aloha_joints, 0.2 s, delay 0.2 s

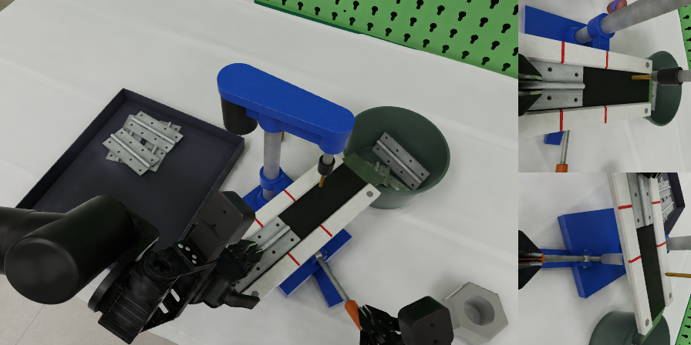R joints 11 -45 11 -123 -23 43 28, 410 -181 121, 49 59 -64, 77 -64 0, 0. L joints -38 41 -68 -125 92 33 68, 404 13 172, 66 -27 -71, -37 -93 0, 7. Camera 216 -96 772, 46 23 -86, 45 -89 0
[-0.671, 0.719, -1.193, -2.187, 1.606, 0.574, 1.182, 0.07, 0.192, -0.781, 0.196, -2.149, -0.402, 0.744, 0.483, 0.00]

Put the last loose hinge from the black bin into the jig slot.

[-0.757, 0.604, -1.184, -2.002, 1.615, 0.617, 1.119, 0.00, 0.192, -0.781, 0.196, -2.149, -0.402, 0.744, 0.483, 0.00]
